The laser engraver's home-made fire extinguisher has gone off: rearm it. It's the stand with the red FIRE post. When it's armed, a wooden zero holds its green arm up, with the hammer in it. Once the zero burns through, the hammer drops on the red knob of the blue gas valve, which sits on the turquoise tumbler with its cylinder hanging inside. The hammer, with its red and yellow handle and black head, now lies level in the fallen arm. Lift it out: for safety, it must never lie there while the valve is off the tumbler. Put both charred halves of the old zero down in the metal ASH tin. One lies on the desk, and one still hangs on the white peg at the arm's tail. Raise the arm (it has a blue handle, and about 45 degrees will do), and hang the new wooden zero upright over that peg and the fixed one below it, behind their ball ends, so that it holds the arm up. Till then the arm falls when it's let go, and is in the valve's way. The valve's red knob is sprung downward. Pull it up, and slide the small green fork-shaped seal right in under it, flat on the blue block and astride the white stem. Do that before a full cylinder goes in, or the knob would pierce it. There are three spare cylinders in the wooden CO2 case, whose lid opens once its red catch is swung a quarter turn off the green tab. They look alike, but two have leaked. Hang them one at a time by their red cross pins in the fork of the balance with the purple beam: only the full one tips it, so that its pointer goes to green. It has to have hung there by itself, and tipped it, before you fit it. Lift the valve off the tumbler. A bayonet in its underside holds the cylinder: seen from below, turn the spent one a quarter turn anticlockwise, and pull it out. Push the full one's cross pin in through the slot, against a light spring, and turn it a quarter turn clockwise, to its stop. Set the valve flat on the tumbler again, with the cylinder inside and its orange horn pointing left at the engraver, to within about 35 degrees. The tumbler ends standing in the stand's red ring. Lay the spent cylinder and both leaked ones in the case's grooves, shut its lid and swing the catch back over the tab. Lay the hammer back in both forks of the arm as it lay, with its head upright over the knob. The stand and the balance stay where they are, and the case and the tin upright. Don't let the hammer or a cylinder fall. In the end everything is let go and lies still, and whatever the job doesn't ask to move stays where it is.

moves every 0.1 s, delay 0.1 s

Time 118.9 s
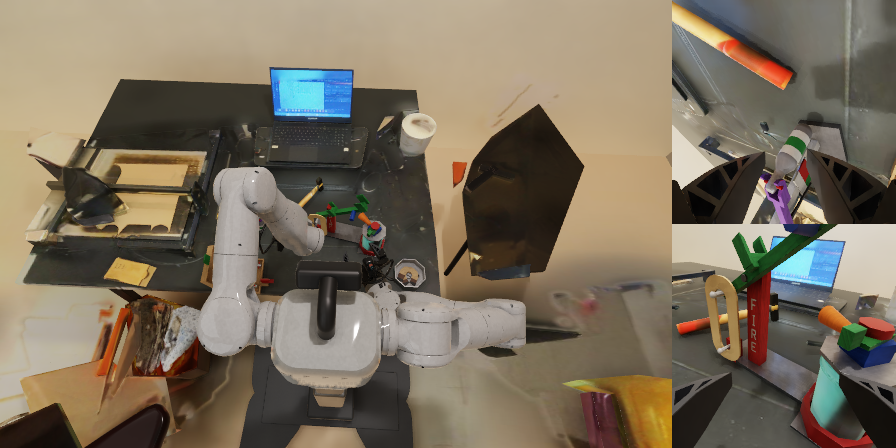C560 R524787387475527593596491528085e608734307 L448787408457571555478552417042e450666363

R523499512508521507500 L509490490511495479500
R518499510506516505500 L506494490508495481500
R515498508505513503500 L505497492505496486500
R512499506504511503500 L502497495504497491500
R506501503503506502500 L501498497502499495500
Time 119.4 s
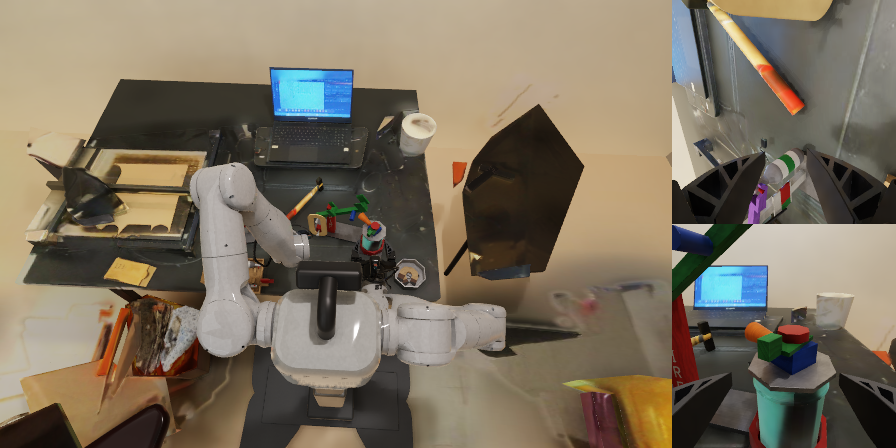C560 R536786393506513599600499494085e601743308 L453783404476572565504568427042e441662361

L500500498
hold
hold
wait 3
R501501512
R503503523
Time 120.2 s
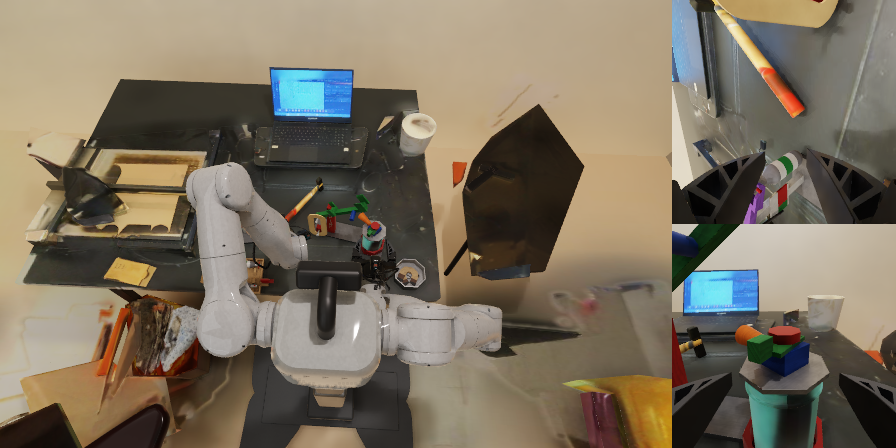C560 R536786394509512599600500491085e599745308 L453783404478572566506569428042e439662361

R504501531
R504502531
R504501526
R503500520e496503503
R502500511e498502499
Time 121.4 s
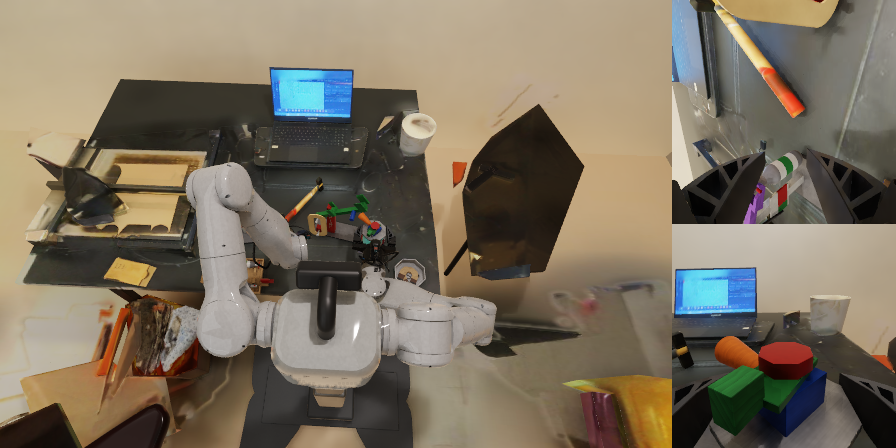C560 R538788409509511599600500491084e596747313 L453783404478572566506569428042e439662361

R500500499500500500460
R500500499500500500460
R500500500500500500460
R500494500500497500490
R500488499500495500490
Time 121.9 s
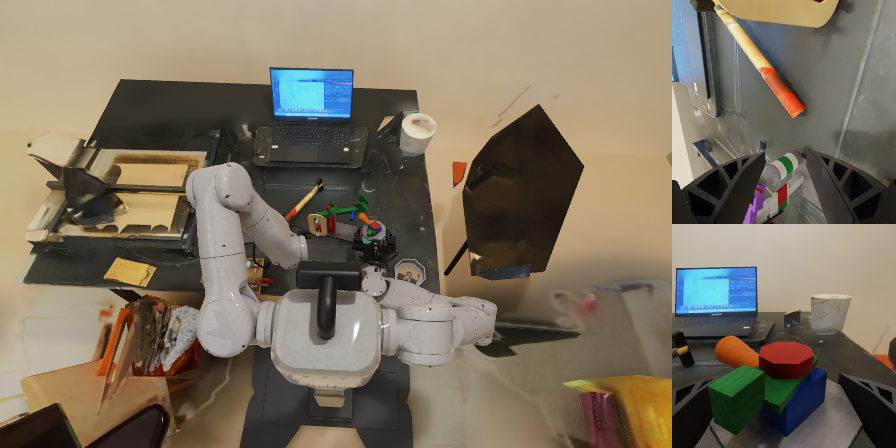C560 R538788409508512599600501492084e597745312 L453783404478572566506569428042e439662361

R501484499501487500490
R499483500502479500490
R504485499502477499490
R503485498501475499490
R504486498501476499490
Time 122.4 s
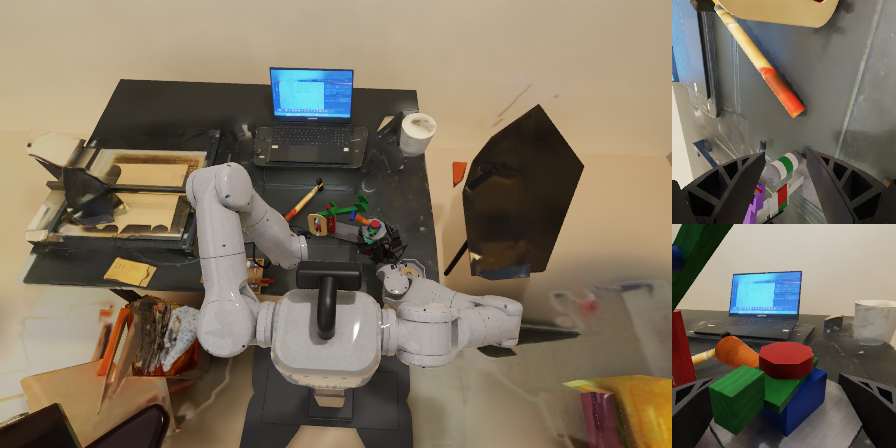C560 R536783407475512596597502525084e608733309 L453783404478572566506569428042e439662361

R505486499502478499490
R505488500502479500490
R506487501502480500490
R506485501502481499490 L501500499500500495500
R505483501502480499490 L503500497500501489500
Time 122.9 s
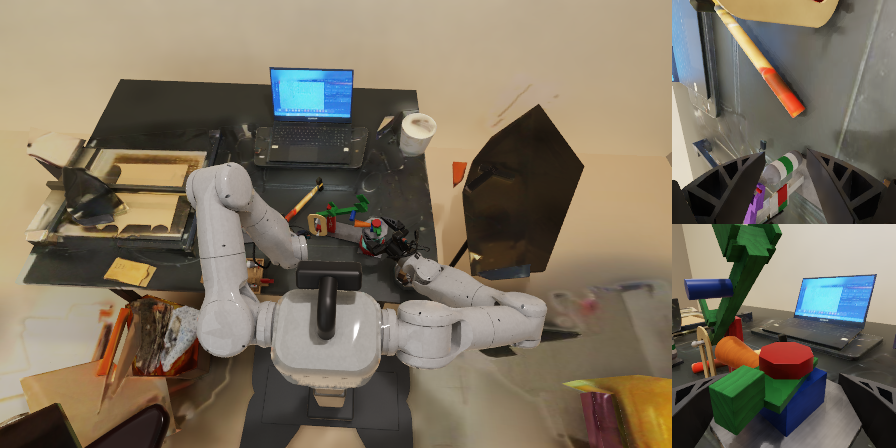C560 R535778405438511578578502562084e615721306 L453783404479572566507569428042e437662360

R505480501502481500490 L504499494500502481500
R507477502502483500490 L505497492500503474500
R507471501502487499490 L503496490499502470500
R507465501502490499490 L503496490499502469500
R501471493505492497490 L505496489500502470500
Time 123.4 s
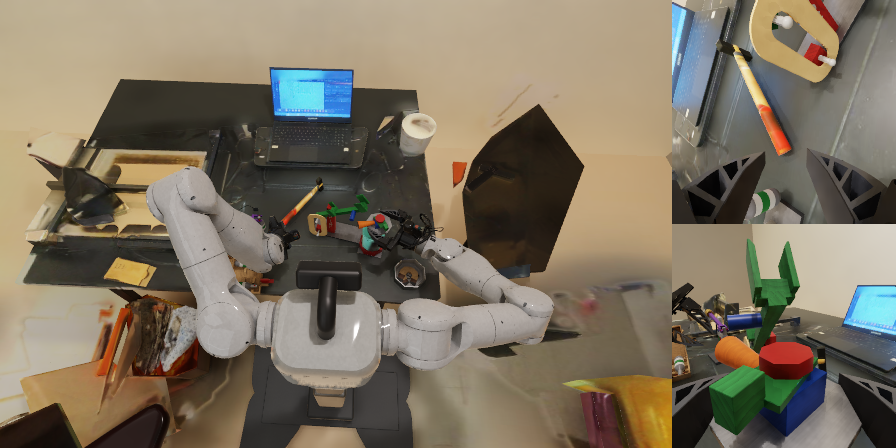C560 R537768403417511554554501584084e616716307 L459782401516572568532561427042e418661354

R497480487508494494490 L505497488500502470500
R489488471512493489490 L507497486499502473500
R485489462517493485490 L506498486499501477500
R476490453517491484490 L517494477499502478500
R470490450515490485490 L524493468499502479500
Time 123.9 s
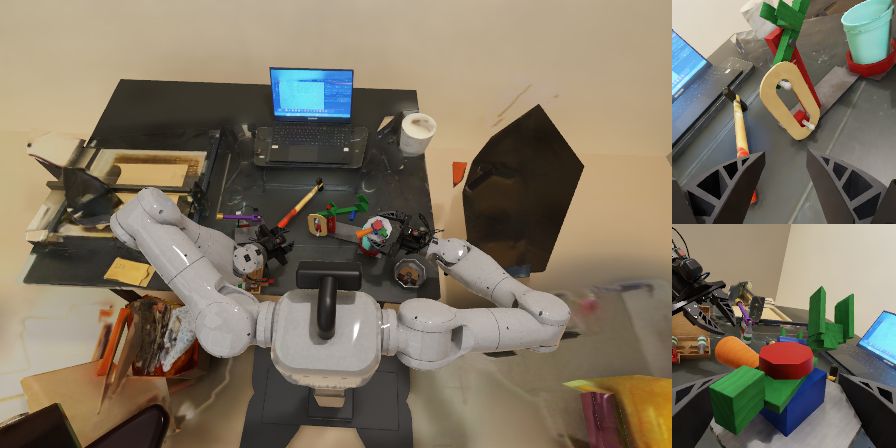C560 R533760391413516546541474587084e619708301 L465778394552553567554541426042e399671346

R460486457505490495490 L533489459499502477500
R453485465495491503490 L538487453498503474500
R451485476488493509490 L539488451497503474500
R451485485484494513490 L536490453497502476500
R457486491485495513490 L530492460497502480500
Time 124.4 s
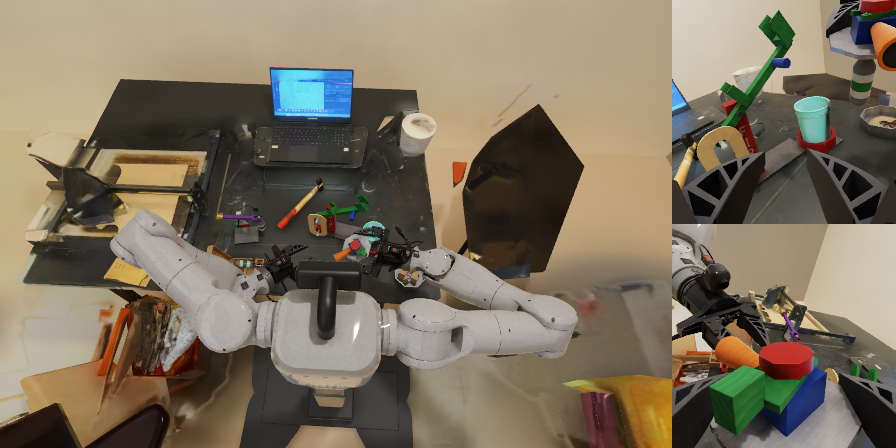C560 R513756373407519532528477593084e619706298 L484770375574522564562516423042e391689343

R463486492487495512490 L524496467497502484500
R474490494491497509490 L517498477498501489500e501533497
R482493497494498506490e497505513 L513499482499501492500e501525497
R491497499497499503490e499500508 L506500492499500496500
R497498500 L502502497
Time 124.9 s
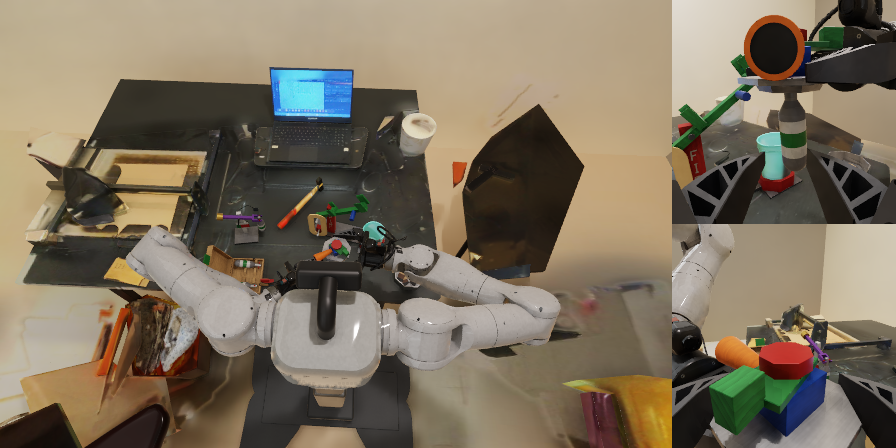C560 R499752369403510524524501597084e617713306 L494766363578505562562501421042e391706343

R500498500
R500497500 L502499499
R500497501
R500497501
R500498500
R500498500
R500498500
R500498500
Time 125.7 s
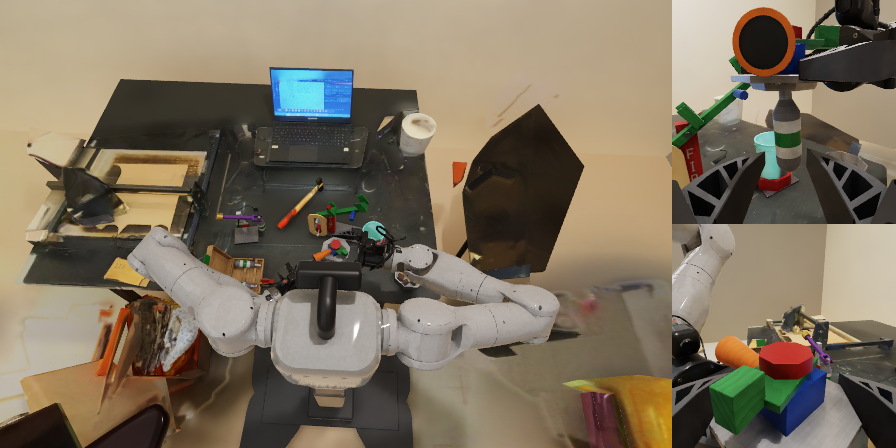C560 R499752369403510524524501597084e617713307 L495766362579505562562500421042e392707343

R500498500
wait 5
L505501504
L511502509
L517502512
L519502513
L516500510
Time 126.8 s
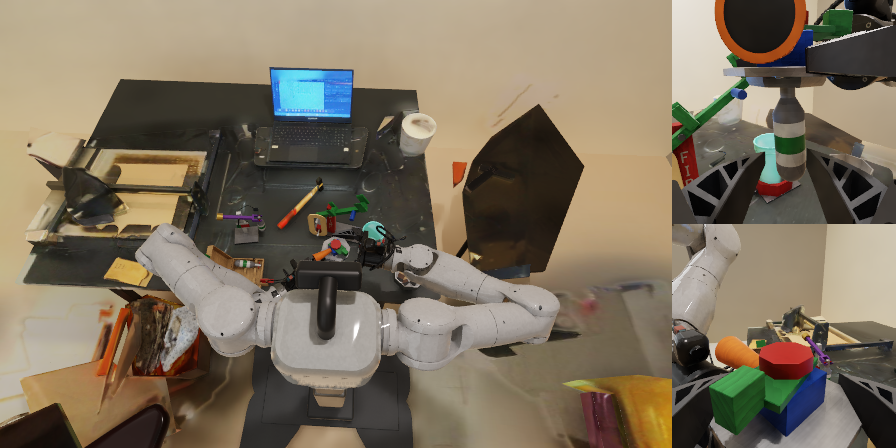C560 R499751369403509524524500597084e617713307 L500767367578506562562500422042e395708347

L511500507
L505500503
Le497501497
Le496501497
L498501501
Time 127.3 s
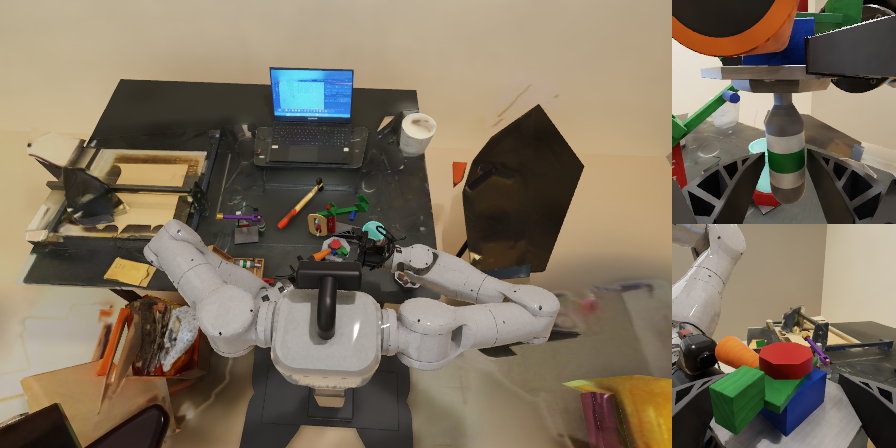C560 R499751369403509524524500597084e617713307 L504767369579505561561500421042e398709350

hold
hold
hold
hold
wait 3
L500500500499500500460
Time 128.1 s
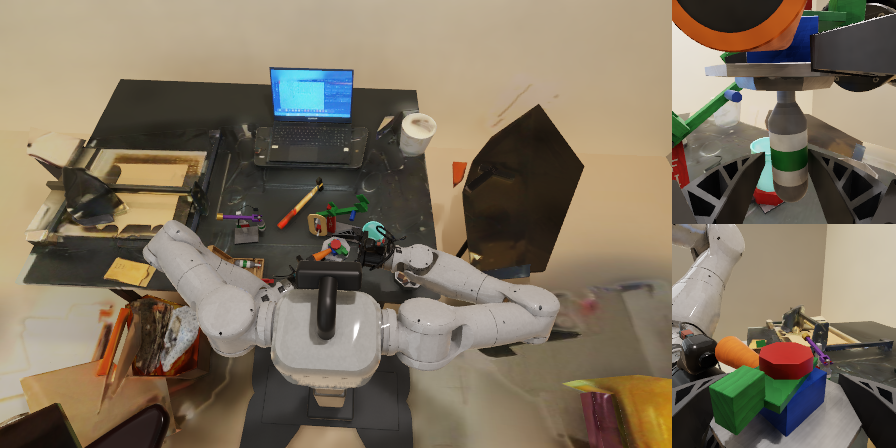C560 R499751369403509524524500597084e617713307 L503767369579505562562500421042e398709349

L500500500499500500460
L500499500500500500473
L500499500500500500476
L500499500500500500476
L500499500500500500476
R500500500500498500490 L500499500500503500490
R500500500500496500490 L501499500500507500490
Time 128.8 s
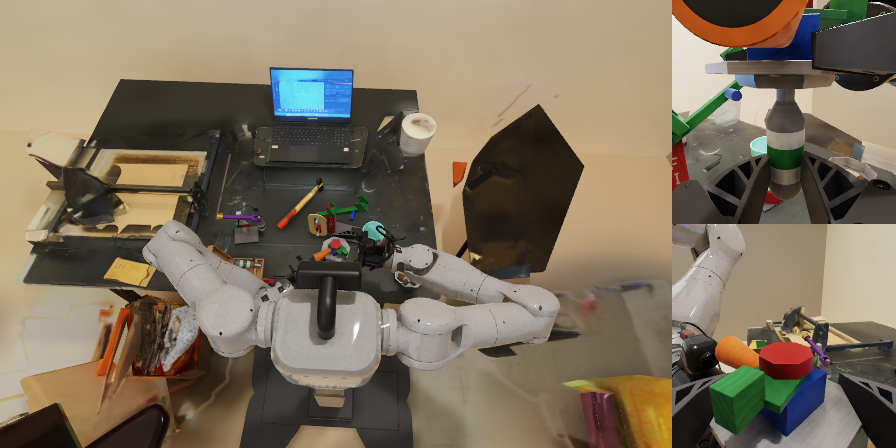C560 R499751369403509523523500597084e617713307 L503768369579506561561499421026e398708349

R500500501500494500490 L500499502501510500490
R499500501500493500490 L500499502501512500490
R499500502500491500490 L500499503501517501490e498478501
R500499501500489500490 L500499502502521501490e501477502
R499498502500486500490 L499497504502523500490
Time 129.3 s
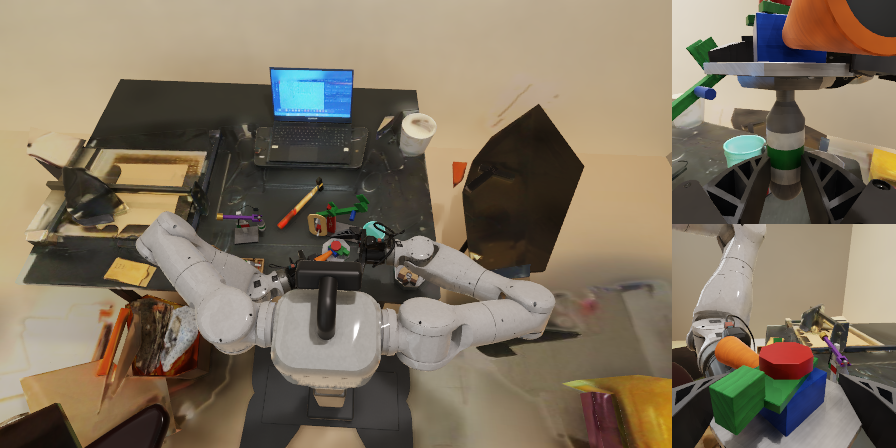C560 R499752368401510509509501600084e615715311 L504768368592506539539498408026e398700351

R500499502500485500490 L500499504502525500490
R500500503500485501490 L500499505503527501490e510492508
R500500502500485501490 L500500504502527500490e506502504
R500499502500487500490 L499499505501525499490
R500500502500488500490 L500500504501523500490
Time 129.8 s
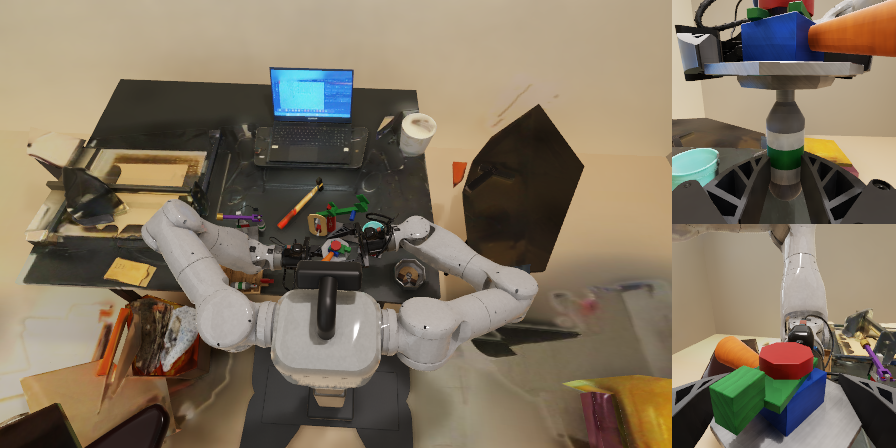C560 R499751367402509481481500598084e610719321 L503767367600506494494498400026e403694355

R500500502500490500490 L501501503501519500490e508514505
R500501502500492500490 L502501503501515500490e500519500
R500500502500494500490 L501499503500509499490
R499500502500495500490 L502499502500507499490
L502506501500505500490
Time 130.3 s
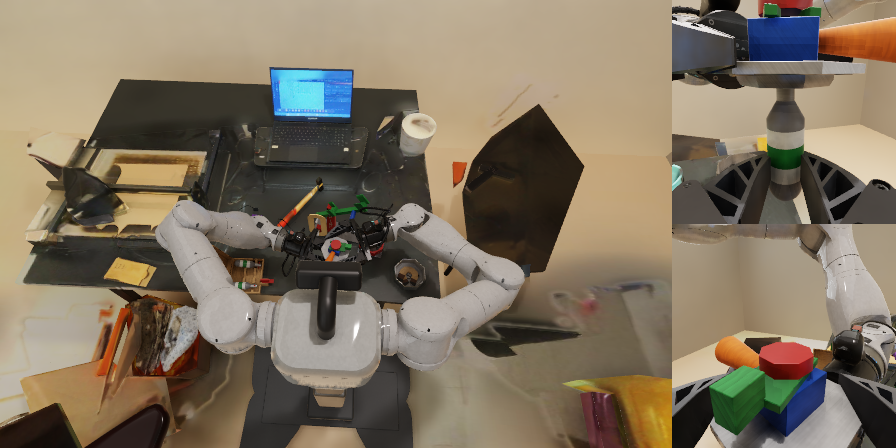C560 R499751367407509465465500594084e605721329 L503767367594506465465499406026e407700358

L502512501e496521496
L501517499e493525493
R499497499 L500518500
L500510499
L502502499
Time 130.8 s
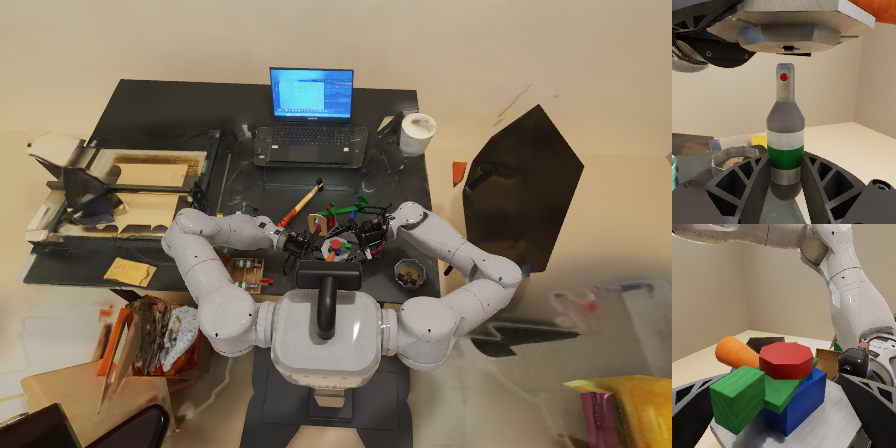C560 R499751367407509464464500593084e605721330 L503773368593506463463499407026e407707357

L502499500
hold
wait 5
L490500504
L479501509
L459507514502497508490
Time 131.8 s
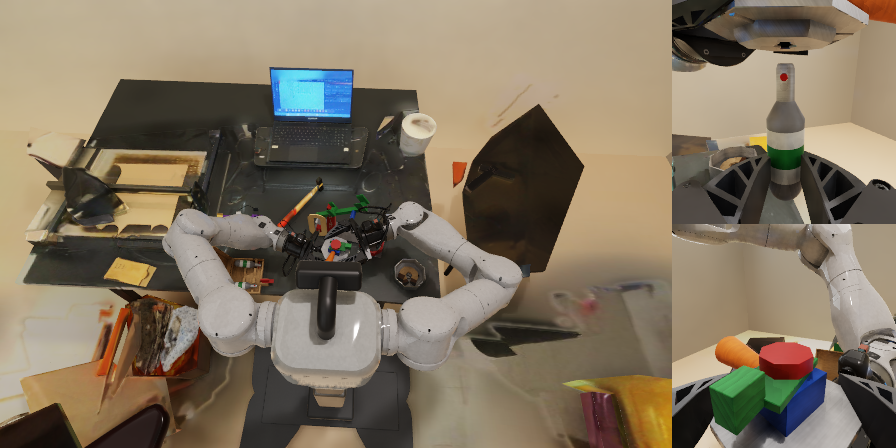C560 R499751367407509464464500593084e605721330 L501773368592505462462499408026e406707356

L446513514504495516490e465481478
L439516512507494525490e459468471
L440517509509493529490
L441515507510493531490
L442514507509493531490
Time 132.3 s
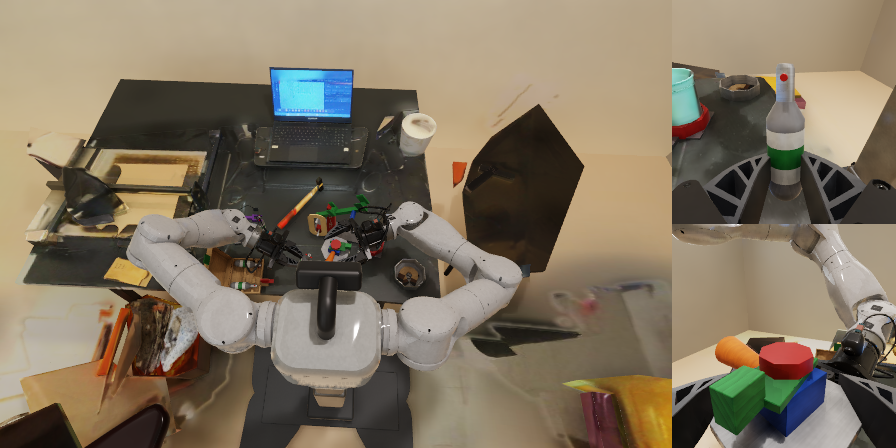C560 R499751367407509464464500593084e605721330 L473784371584545470471492405026e392695344

L443513508509493530490
L443514508510494530490
L443515506510494530490
L444515506510494530490
L447514505509494529490
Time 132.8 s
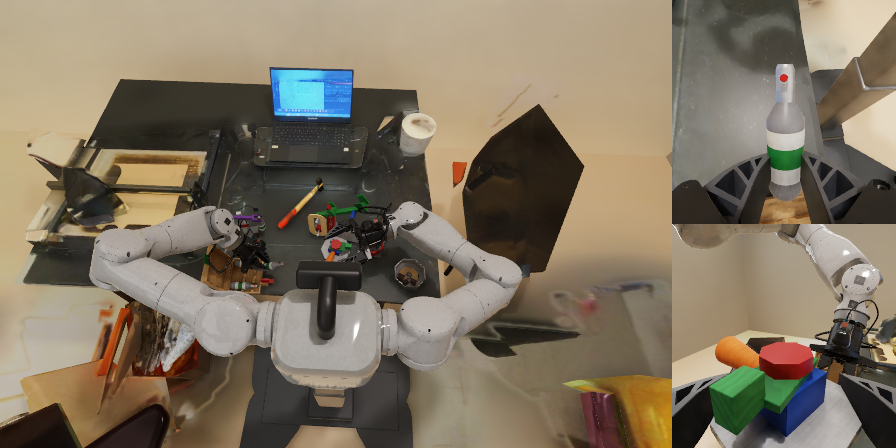C560 R499751367407509464464500593084e605721330 L441794372545588487487492401026e382684329

L449514505508495528490e502486498
L459512503506496523490e506487506
L467510501505497519490
L475508500504498514490
L480507499502499511490
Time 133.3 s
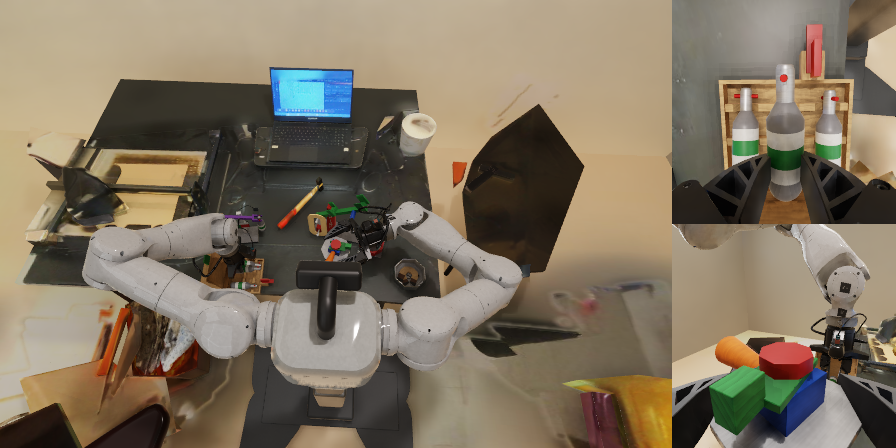C560 R499751367407509464464500593084e605721330 L418801373503600499498499400026e383679328

L489504499501500506490
L497502499
hold
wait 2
L500509500
L500518500
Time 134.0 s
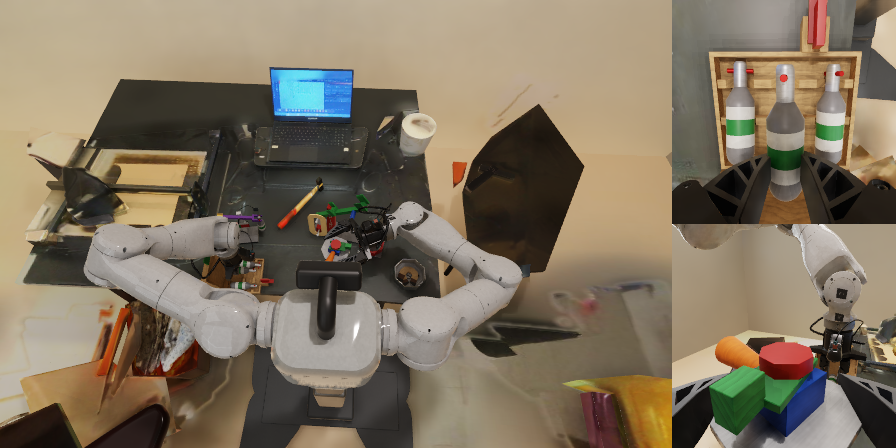C560 R499751367407509464464500593084e605721330 L414803373496600500499500400026e384679330

L500521498
L500520497
L500516498
L500512498
L500506499
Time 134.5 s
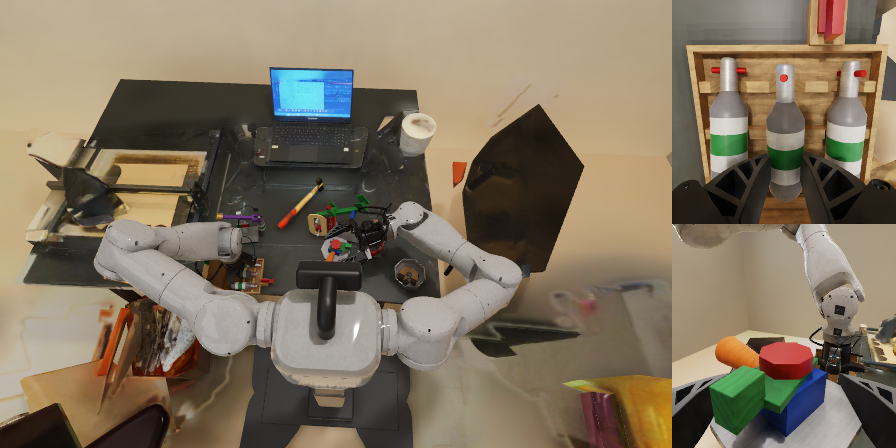C560 R499751367407509464464500593084e605721330 L414812373496600500498500400026e385683334

L500502499
hold
hold
L500500500500500500514
L500500500500500500506
hold
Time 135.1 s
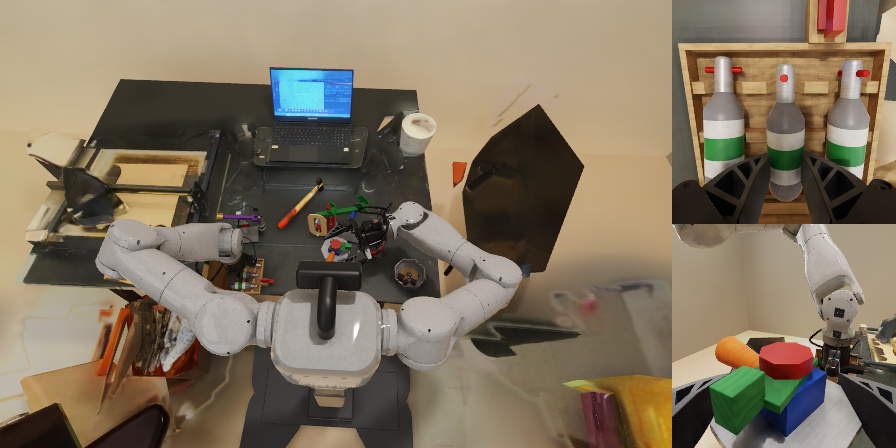C560 R499751367407509464464500593084e605721330 L414813372495600500498500400030e386684335

hold
hold
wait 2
L501490500
L501480501
L506478509503496498500
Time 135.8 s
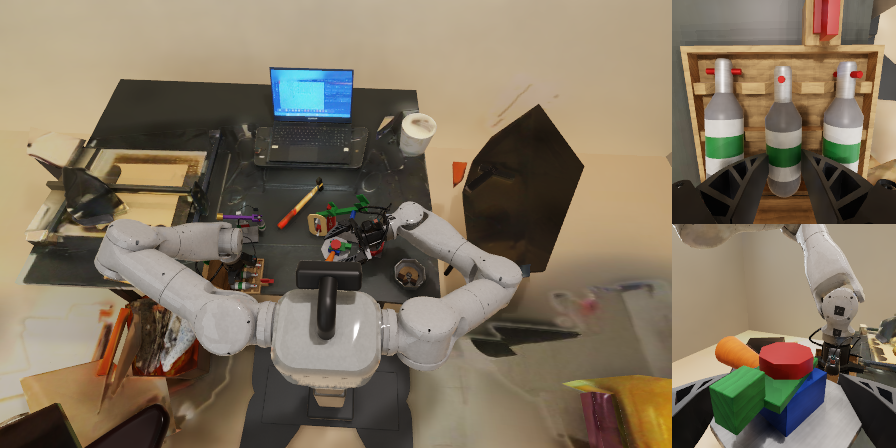C560 R499751367407509464464500593084e605721330 L415810372495600499498499400031e385683334

L510480516506493497500
L520486530511488493500
L528490543515483490500
L527494541514482490500
L525496536513483490500
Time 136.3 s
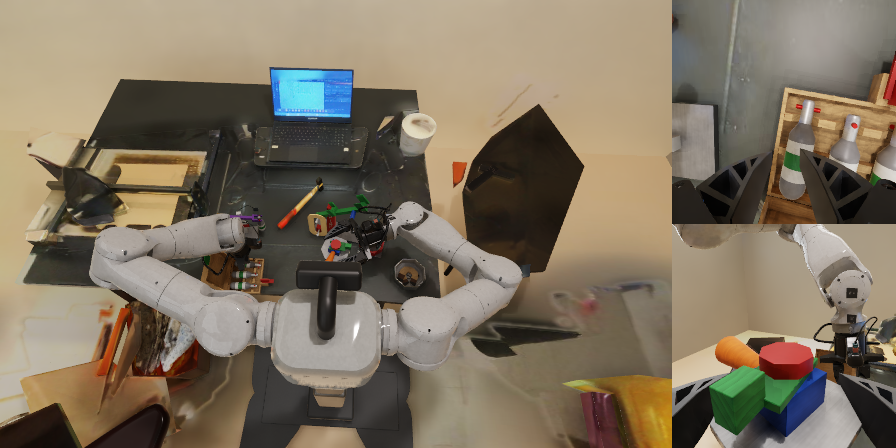C560 R499751367407509464464500593084e605721330 L423802388504598518519517403031e383684330

L519498526512484491500
L513499517511484491500
L509500510513481489500
L507501508517478487500
L505503502517477487500
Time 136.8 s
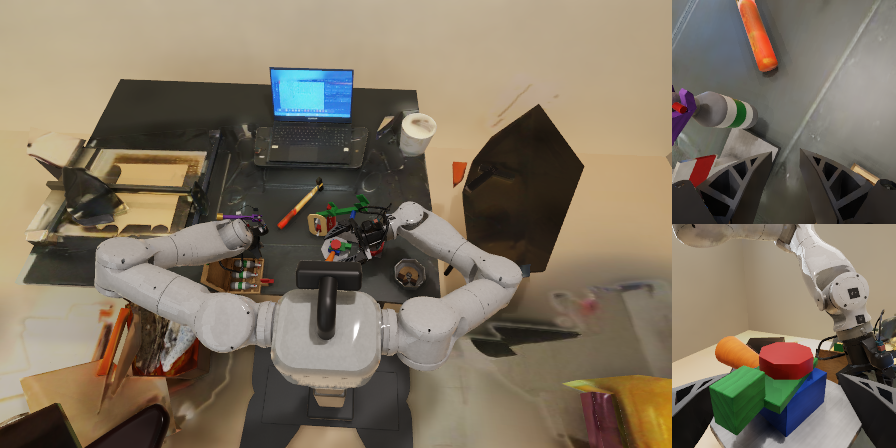C560 R499751367407509464464500593084e605721330 L431799402510587548553536423031e381692328

L504504499516477487500
L504504499517477487500
L504505499517478487500
L506506497516479487500
L505506498516478487500
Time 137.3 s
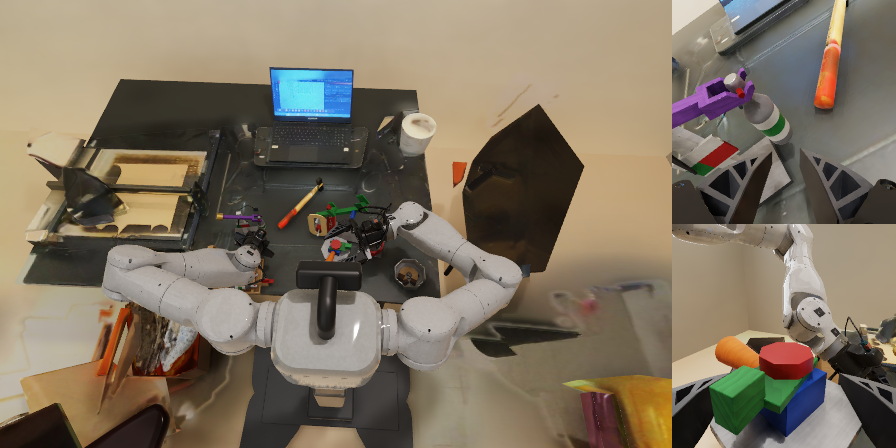C560 R499751367407509464464500593084e605721330 L432797407500561579587539470031e382702329

L506507498516478487500
L507507499516479488500
L508506499514482489500
L508505499512485490500
L506504499510488493500
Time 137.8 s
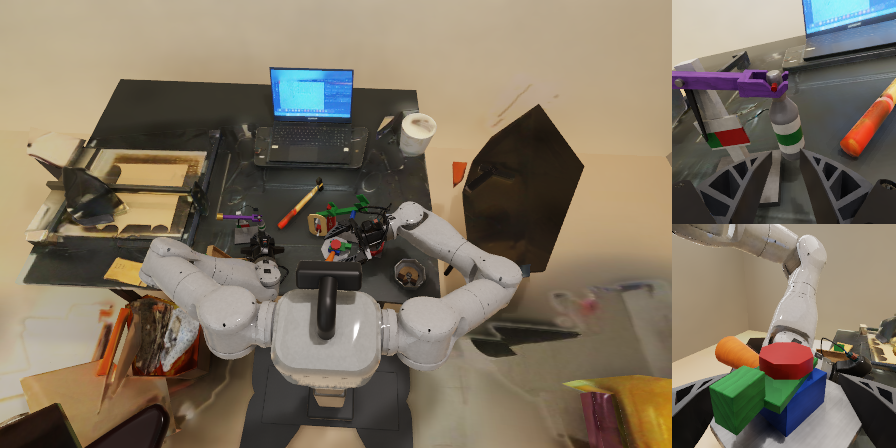C560 R499751367407509464464500593084e605721330 L433797408476536590596521518031e393718340

L505503500508490494500
L500506497507489494500
L495508495506489494500e503548456
L496510493504491495500
L498508493503493496500
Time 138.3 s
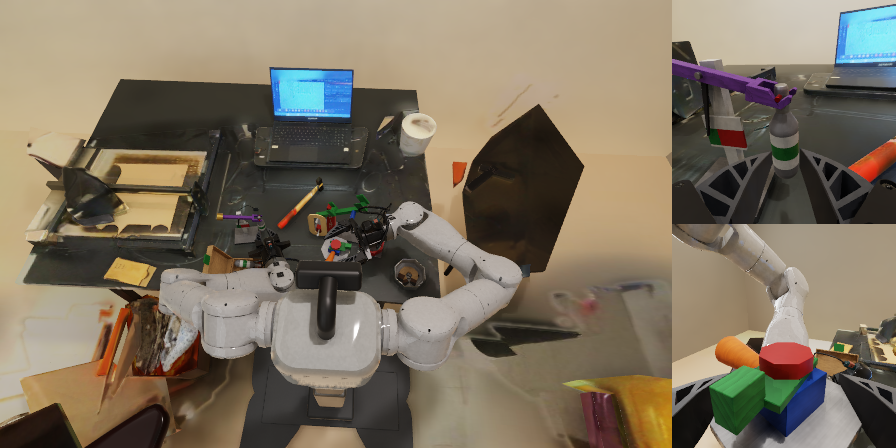C560 R499751367407509464464500593084e605721330 L435796410462523590593506537031e397737329

L500504497501496498500e506515486
L500503498
L500502499
hold
hold
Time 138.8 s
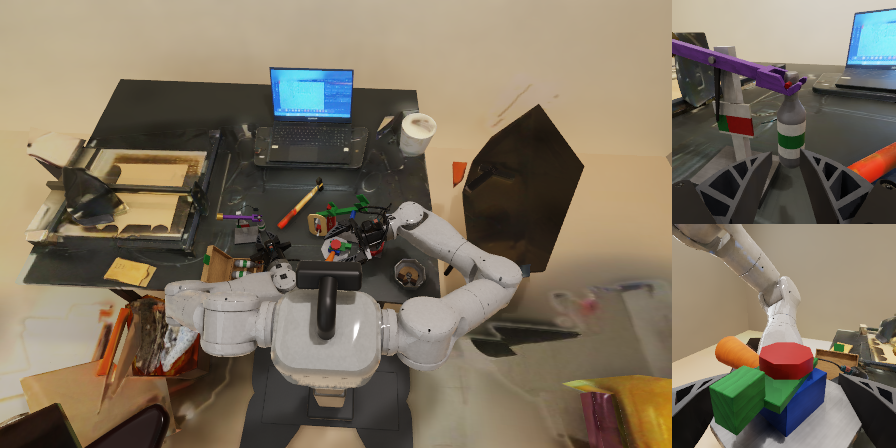C560 R499751367407509464464500593084e605721330 L434798409458523588591503542031e399743324

hold
hold
L501499500501501500513
L501499500501501500513
L499501500500500500508
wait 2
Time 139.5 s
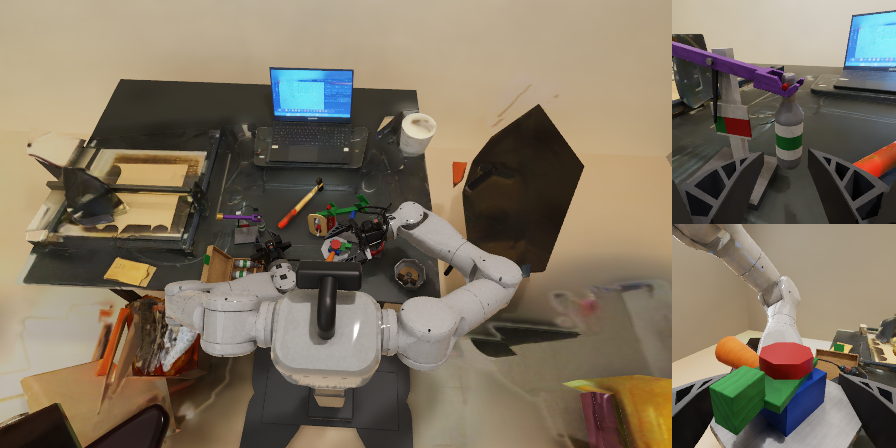C560 R499751367407509464464500593084e605721330 L435798409459522588591503542044e399743324

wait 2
L498502506502502501500
L496503513504504502500
L494503518506505503500
L493503521508506503500e502507492
L495503516506505502500e503508490
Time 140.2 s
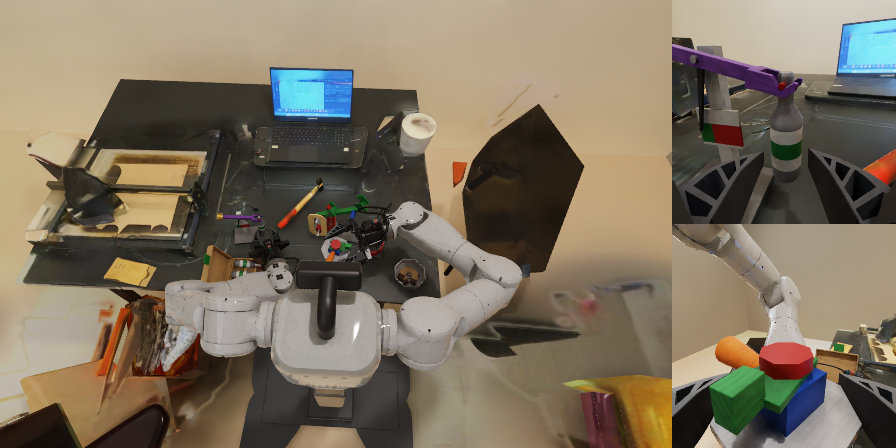C560 R499751367407509464464500593084e605721330 L433799415464515592593503536044e399743324

L494506507503502501500
L498503504
hold
hold
hold
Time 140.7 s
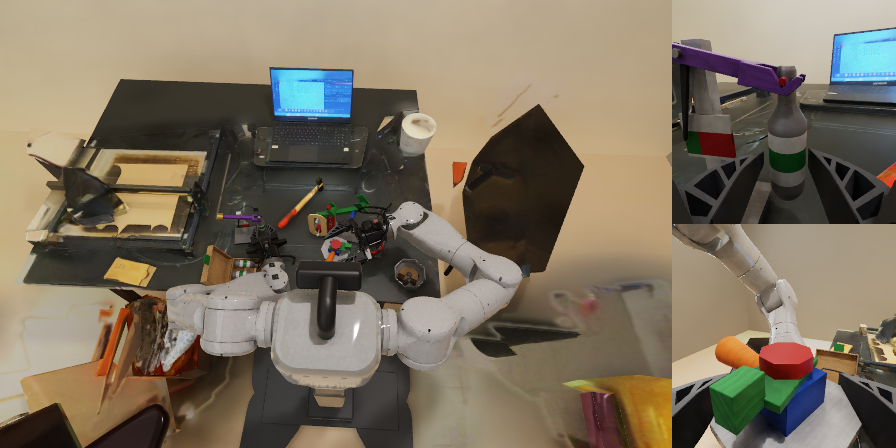C560 R499751367407509464464500593084e605721330 L431800418467510594595503532044e400745322

hold
L501499500500500500460
L501499500500500500460
L500500500500500500471
L500500500500500500476
L500500500500500500476
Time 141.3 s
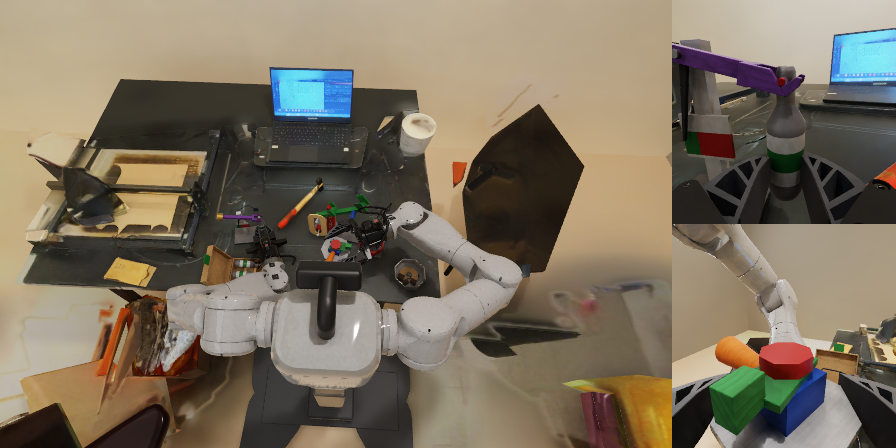C560 R499751367407509464464500593084e605721330 L431800418467510594595503532026e400745322

L500500500500500500476
L504496500500500495490
L507493501500500489490
L510488501501500484490
L511486501501500481490
L512487501501500481490
L513489501501500482490
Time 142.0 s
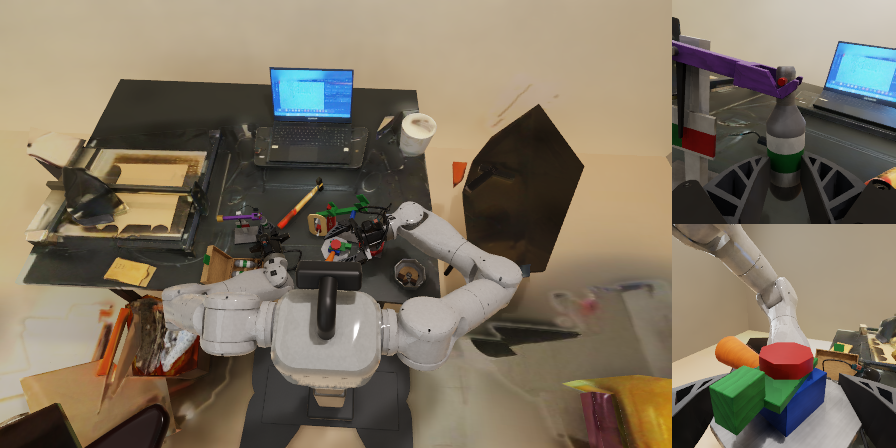C560 R499751367407509464464500593084e605721330 L436796419470516594592478533026e398744321

L512491500501500486490e499503492
L511491500501500489490e500504491
L515491499500501493490
L521487500
L522488494502509501490
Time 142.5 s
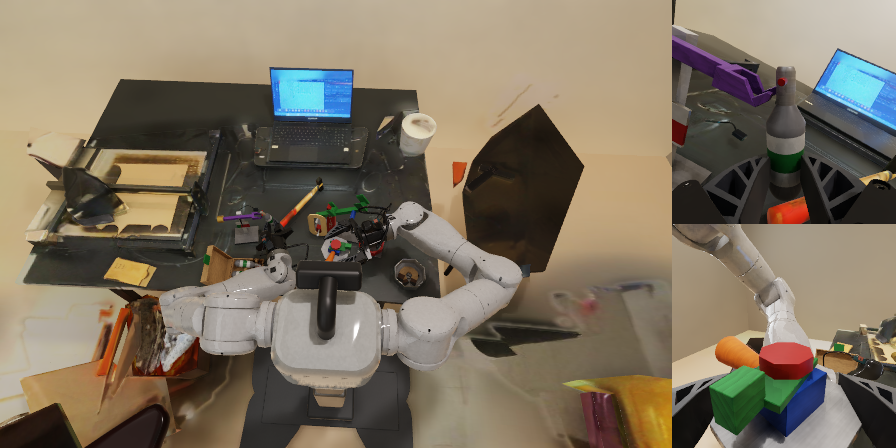C560 R499751367407509464464500593084e605721330 L443791420475520595586460532026e397744319

L521490488504516502490
L516495479504522504490
L518495475505526505490
L517496473506528506490
L518495472506530506490
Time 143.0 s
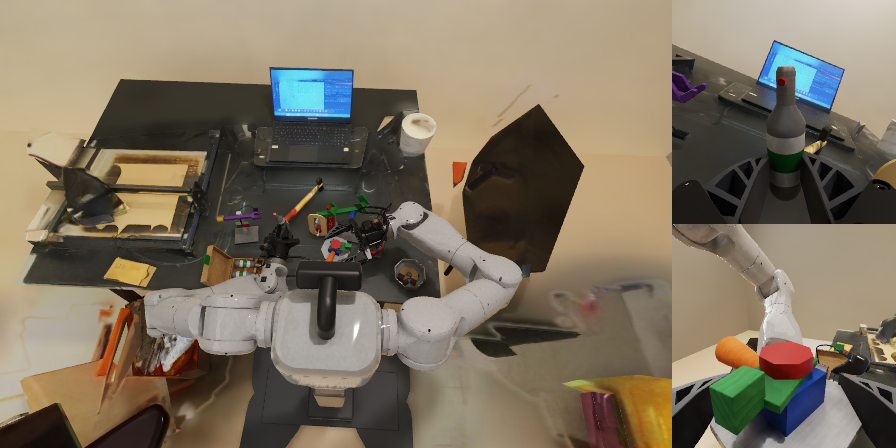C560 R499751367407509464464500593084e605721330 L457785412511511599592462494026e390736316

L517495472505530506490
L517493474506529505490
L518493474507529505490
L518493474507529506490
L518493475506529506490
